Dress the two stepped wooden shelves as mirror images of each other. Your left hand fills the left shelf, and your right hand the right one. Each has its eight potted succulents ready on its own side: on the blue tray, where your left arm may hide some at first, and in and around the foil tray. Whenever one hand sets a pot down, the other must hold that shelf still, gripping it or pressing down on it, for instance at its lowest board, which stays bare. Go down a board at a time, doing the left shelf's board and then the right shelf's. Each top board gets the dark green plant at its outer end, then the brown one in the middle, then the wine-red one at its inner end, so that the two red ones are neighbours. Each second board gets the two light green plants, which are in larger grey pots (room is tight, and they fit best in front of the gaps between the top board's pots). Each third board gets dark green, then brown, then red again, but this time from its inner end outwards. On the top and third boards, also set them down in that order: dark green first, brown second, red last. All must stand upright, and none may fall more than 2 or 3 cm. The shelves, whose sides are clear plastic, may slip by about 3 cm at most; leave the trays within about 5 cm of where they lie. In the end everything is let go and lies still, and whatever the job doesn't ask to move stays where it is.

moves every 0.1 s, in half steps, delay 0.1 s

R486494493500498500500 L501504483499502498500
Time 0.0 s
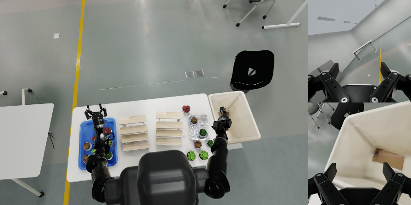C566 R641814368549563561463452579089e587733288 L386777377466484593428441464089e416753270

R471490488499494498500 L504508468497504497500
R449482475499486496460e592412497 L507514441491514489500
R429470466500476494460 L509520418487520482500
R436474468500478494460 L508518427489520484500e448514384
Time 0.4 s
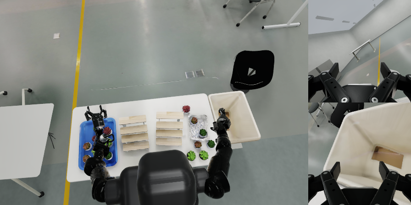C566 R638815367547563561461453579067e592729288 L387778374468487594426442466089e414754265

R424470460500472494460 L513520417484524482500e449506375
R416470454501466492460 L515520410482526479500
R411470452501464492470 L516520408480528480500
R402470447499458490488 L516520399478530477500
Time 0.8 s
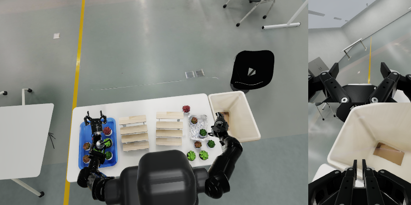C566 R630813362542563566452454574006e601721287 L388781364475495597419446476089e407754252

R397470444499456490500 L518522395475532477500
R397472444499456490500 L518522395475532477500
R394472444501454489500 L520524391472532477500
R390472442501454489500 L521526387470532478500
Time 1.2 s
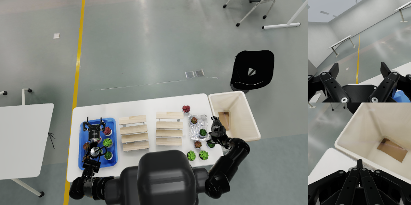C566 R617810356531562572436457564000e607716283 L389785352488507599412453492089e400750237

R395474442502456490500e556520405 L523526391470532478500
R393466446505454488500 L521528387469532479500
R395462451507452486500 L522528384468532478500
R400462454507454486500 L520526388469530479500
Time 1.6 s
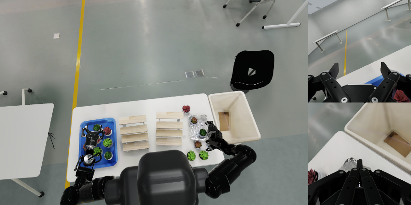C566 R606810349521562575426460554000e611717276 L391788341499518598409460506089e395744228

R399466452507454486500 L522528384467530480500
R397468451507454486500 L522530381466530482500
R400472451507456489500 L520528385466530485500
R397474451507456489500 L520530382464530486500
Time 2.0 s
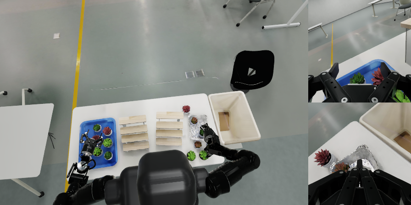C566 R594807343510560579416463539000e614718270 L393792328512530595408468522089e391735222

R395478451507454489500 L521530380463530487500
R396480452505456490500 L519530381463528487500
R395482451505454490500e506512474 L521532377461528489500
R395486448504454489500e505514472 L522534375460528490500
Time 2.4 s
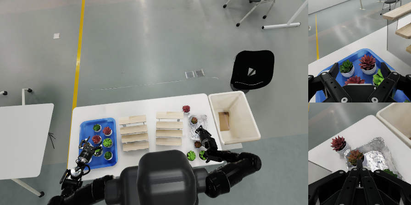C566 R580804338497558581408466521000e615719267 L395796313525543587410478537089e387725218

R395488448504454489500 L522534375459526493500
R394486454507454489500 L523536373459526495500
R392488453507454489500 L521538371459526495500
R389488453507454489500e496526477 L523540370459526498500
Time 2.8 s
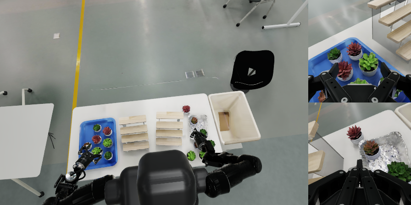C566 R569802333484557581405470503000e616720264 L398800300535555576414487549089e385718217

R386492450507452489500e495530475 L522542378460524500500
R382494448507452489500 L524544387462522501500
R390492457508456491500 L523540401467520502500
R387494457509454489500 L523542428473516502500
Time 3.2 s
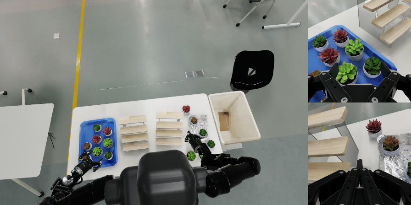C566 R556802327472556578405473485000e615723263 L400805287541565564418495558089e384713217

R385494459509452489500e485534489 L522542452480512501500e495498512
R392496461508456491500e484534490 L521538472486508502500e498508513
R388500459508454491500 L515528484490506501500
R382498461509452492500 L508520491494502502500
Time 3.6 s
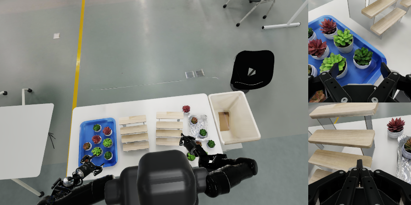C566 R545801323462555574407477470000e613726262 L402808282543569558421499561089e384712218

R389500463509454492500 L505514493
R385500464509454492500 L503508495
R381504465511452491500 L503506497
R390504467511454491500e468536515 L503504497
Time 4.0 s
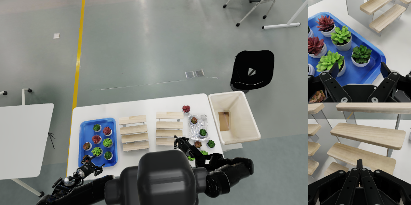C566 R530801319450554567415481451000e610730263 L403810281543571556421499562089e384713218

R386506469512452492500e463538518
R383508468512452492500
R390506476510456494500
R384508475512454495500
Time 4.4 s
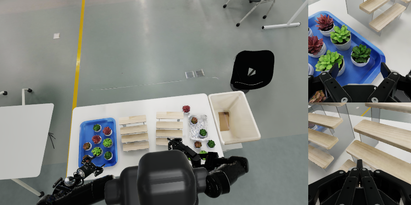C566 R518802315440553559425486436000e606734266 L403811281543571556421499562089e384713219

R383512474512452495500 Le495496510
R388514474512454495500 Le496494511
R384516475512452495500
R381518475513452494500 L497496503
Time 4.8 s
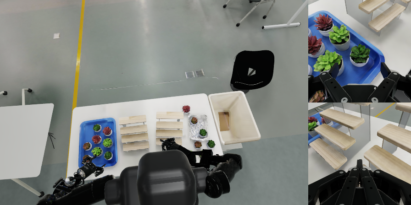C566 R505803313431552550437490423000e600737271 L404811281543571556421500562089e384713219

R388518477512454495500e427514565 L496496501
R390522479512454495500e421510568 L496498501
R397524481512458495500
R405524484510462497500
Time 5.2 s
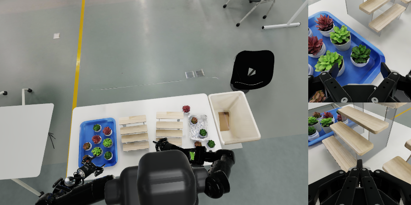C566 R494805310424551541450494414000e594739276 L403811281543571556421499562089e383712220

R420520487509468498500
R434522491509472498500
R447524493507478499500e443500535
R456524495507482499500e451500532
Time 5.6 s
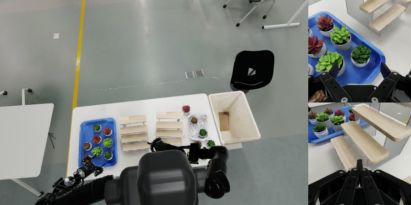C566 R484808309420551532461497408000e587741281 L403810281543571556421499562089e383712220

R465524496504486499500
R472520498504488499500
R480520498503492500500 L503502497
R487518500503494500500 L503502497
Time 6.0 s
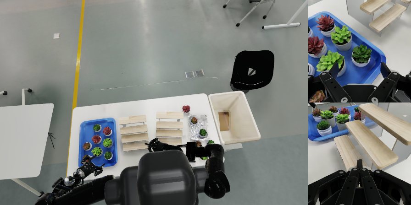C566 R480810308418550529466499406000e582741284 L403810281543571556421499562089e383712220

R493518501
R496518501e481498511
R496516501e482498510
R496512501
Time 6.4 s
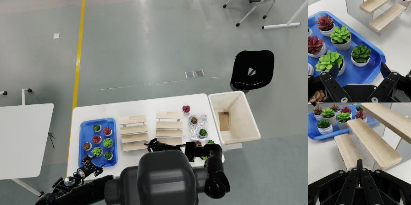C566 R479813308418550527468500405000e579741284 L403811281543571556421499562089e383712220

R497508503
R500506503
R501502504
R501502504
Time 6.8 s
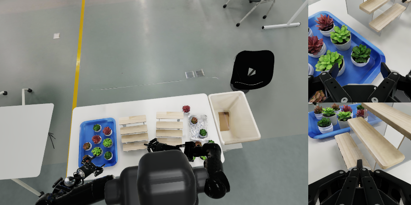C566 R478814308418550527469500405000e578741285 L403811281543571556421499562089e383712220

hold
hold
hold
hold
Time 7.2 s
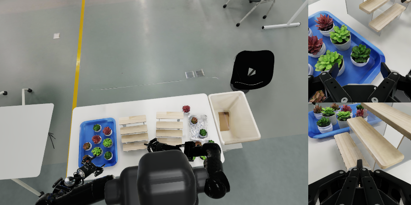C566 R479814308418550527469500405000e578741285 L403811281543571556421500562089e383712220

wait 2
R500502497
R500508497
R500508497
R500512497
R500516494
R499516493
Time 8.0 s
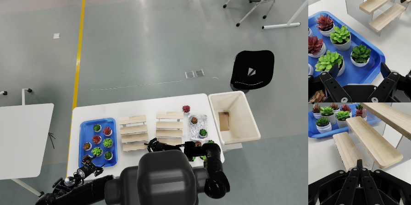C566 R479815309418550528468501405000e577741285 L403811281543571556421499562089e383712220

R499518493
R499518493
R499516493
R499518493
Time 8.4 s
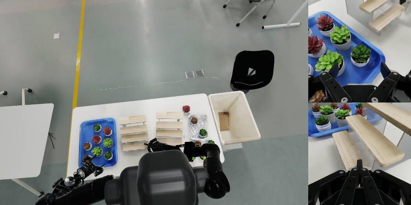C566 R479816309418550528468501405000e577742284 L403811281543571556421499562089e383712220

R499518493
R501516492
R502518493
R502518493
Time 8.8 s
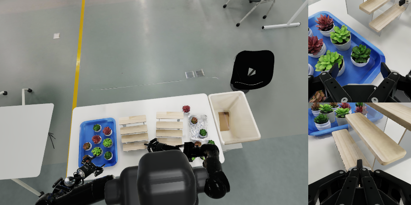C566 R478818309418550528468501405000e576743284 L403811281543571556421499562089e383712220

R500518494e489504499
R499518493e487504500
R499518493
R499516496
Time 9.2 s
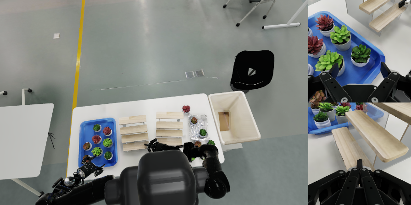C566 R479819308418550528468500405000e575743284 L403811281543571556421499562089e383712220

R500500500
R500500500
R502498499
hold
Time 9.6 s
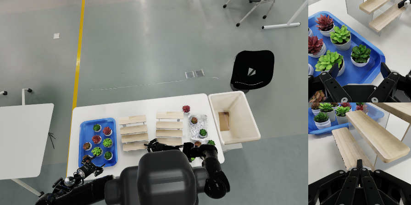C566 R478820308418549528468500405000e574744284 L403811281543571556421499562089e383712220

hold
hold
hold
hold
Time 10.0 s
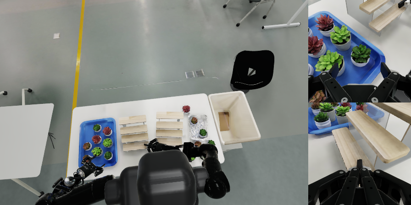C566 R478819308418550527468500405000e574743284 L403811281543571556421499562089e383712220

hold
hold
R500504500 L507508505500486500485
R500508500 L515516508500470500485
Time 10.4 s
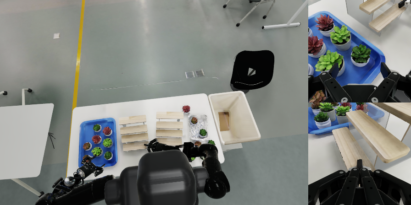C566 R478819308418550527469500405000e574743284 L403811281543571556421499561084e383712219

R500508500 L522524513500456500490
R500506500 L529530515499444498500
R500506497 L530532516499438498500
R500506497 L531534515499436498500
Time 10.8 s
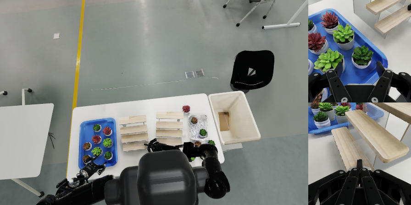C566 R478820309418550528468500405000e574743284 L405813283534571562413499550074e384714218

R500506497 L531536515499436498500
R502506496 L531538515499436498500
R502506496 L527548522499450498500
R502506496 L523558527499464498500
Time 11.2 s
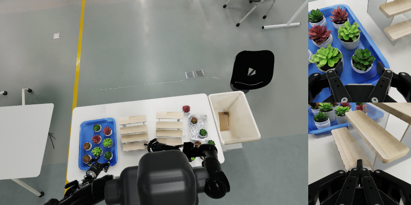C566 R478820309418549528468500405000e574743284 L408817286518570568404499527074e387719214

R502504496 L519560528499478498500
R502504496 L516558531499486498500
R502504496 L512550526500492500500
R502504496 L511542522
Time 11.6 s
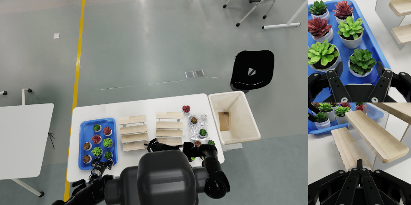C566 R478820309417549528468500405000e574743284 L410823289511571570401499516074e391727212

R502504496 L510534518
R502504496 L507528515
R502504496 L506520510
R502504496 L505514506
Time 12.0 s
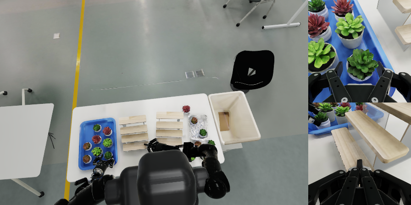C566 R478820309417549528468500405000e574743284 L410826291510571570401499515074e393732213

R502504496 L505510503499500498482
R502504496 L507506502499500498482
R502504496 L506504500499500498489
R502504496 L506504498499500498495
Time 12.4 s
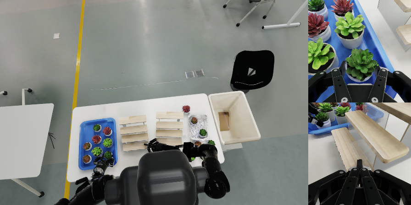C566 R478820309417549528468500405000e574743284 L410827292510570570401499515061e393733214

R502504496 L505504496499500498495
R502504496 L503504495499500498495
R502504496 L503488495499500498489
R502504496 L503472495
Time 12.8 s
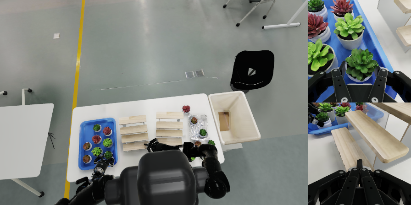C566 R478820309417549528468500405000e574743284 L411827293510570571401499515061e393733214

R502504496 L508446501497504500490
R502504496 L509422508
R502504496 L514402522501510502490
R502504496 L523392530501512502490
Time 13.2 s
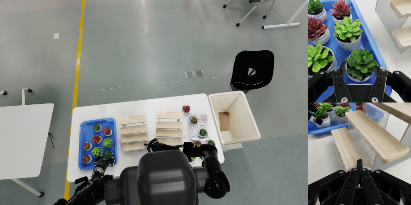C566 R478820309417549528468500405000e574743284 L412822293511571569401500516061e391729214

R502504496 L526394533501514502490
R502504496 L531394542501516502490
R502504496 L534394549500518500490
R502504496 L538392557500520500490
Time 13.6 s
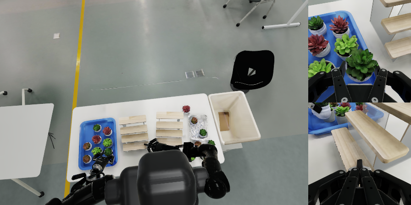C566 R478820309417549528468500405000e574743284 L414812296514571569402500520061e387722215

R502504496 L539392567500520500490
R502504496 L540392574501520502490
R502504496 L541396578501520502490
R502504496 L543398581501520502490
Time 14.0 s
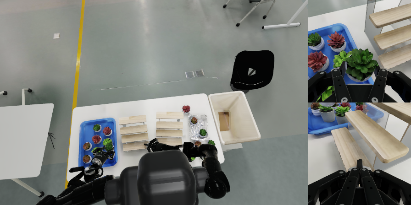C566 R478820309417549528468500405000e574743284 L419800304520571568404500528061e384715220

R502504496 L544402586501518502490
R502504496 L546404587500518500490
R502504496 L547406592500516500490
R502504496 L548410593500514500490
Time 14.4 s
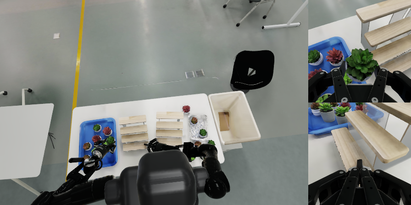C566 R478820309417549528468500405000e574743284 L423791313523571566406500533061e382714224

R502504496 L549412595503514500490
R502504496 L553418599503510500490
R502504496 L556422602503508500490e500538587
R502504496 L556426605503508500490e502536598
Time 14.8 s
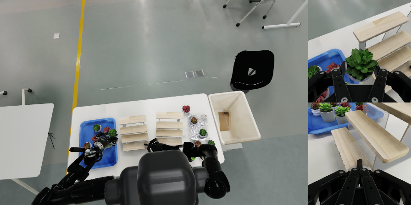C566 R478820309417549528468500405000e574743284 L428782323526571565407500538061e382717231

R502504496 L554438603
R502504496 L553450599
R502504496 L550460592
R502504496 L544468579e513512592
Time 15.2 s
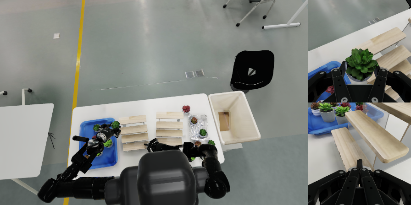C566 R478820309417549528468500405000e574743284 L433776335528571565408500540061e382722241

R502504496 L538480565500500500490e511500583
R502504496 L531490555
R502504496 L525498547
R502504496 L520502538
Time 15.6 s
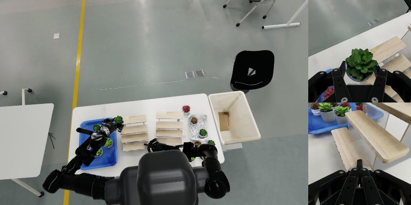C566 R478820309417549528468500405000e574743284 L438774343528571564408500540061e384724250

R502504496 L515502530e503478540
R502504496 L510504521e499470533
R502504496 L506506516
R502504496 L499510511
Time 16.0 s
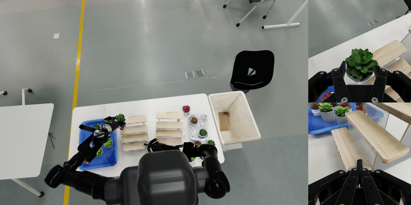C566 R478820309417549528468500405000e574743284 L440775346529571564409501540061e385723255

R502504496 L497512508
R502504496 L495512507e497472515
R502504496 L497510505e496470514
R502504496 L495506504
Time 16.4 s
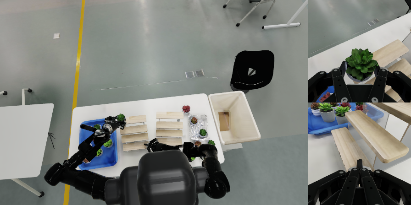C566 R478820309417549528468500405000e574743284 L441776347528571564408500540061e384721257

R502504496 L495502504
R502504496 L494498502
R502504496 L494496502
R502504496 L494496502
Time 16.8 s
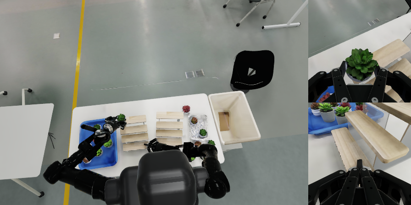C566 R478820309417549528468500405000e574743284 L441777347528571564408500540061e384719259

R502504496 L496496501
R502504496 L497496503
R502504496
R502504496
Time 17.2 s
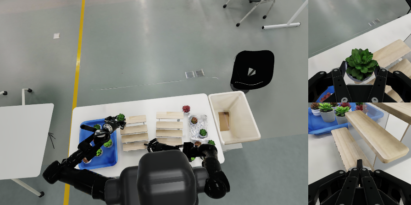C566 R478820309417549528468500405000e574743284 L440777347528571565408500540061e384718259

R502504496
R502504496
R502504496 L502506499
R502504496 L503514497
R502504496 L505520496
R502504496 L506524498
R502504496 L506524498e503498510
R502504496 L505522496e502494511
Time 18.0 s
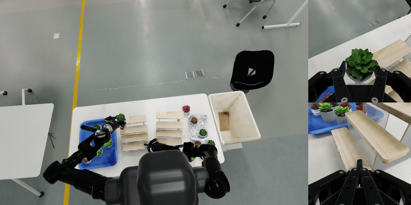C566 R478820309417549528468500405000e574743284 L440778347528571565408500539061e384719259

R502504496 L503518497
R502504496 L503510500
R502504496 L502508499500500500514
R502504496 L500506500498500501510
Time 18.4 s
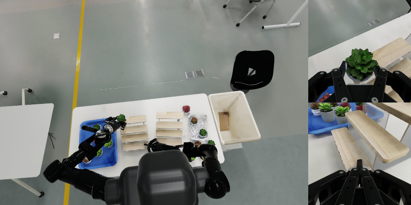C566 R478820309417549528468500405000e574743284 L440780347528571565408500540062e384718259

R502504496 L500504500498500501506
R502504496 L499504498
R502504496
R502504496
